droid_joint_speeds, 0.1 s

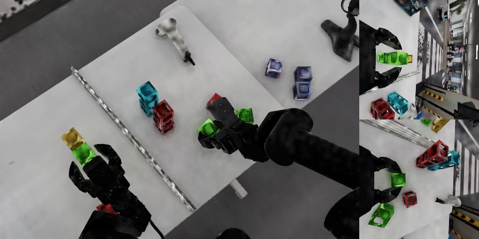R joints 9 -40 12 -106 -53 43 -22, 409 -314 25, 57 3 -82, 5 -100 0, 45. L joints -21 17 -52 -98 48 20 59, 529 21 158, 87 2 -50, 2 -100 0, 65. Camera 153 16 1167, 28 -23 -93, -64 -77 0

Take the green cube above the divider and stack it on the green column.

[0.07, -0.06, -0.10, -0.21, -0.14, 0.16, -0.16, 1.00, 0.05, 0.07, -0.02, -0.23, 0.01, 0.06, 0.14, 0.29]
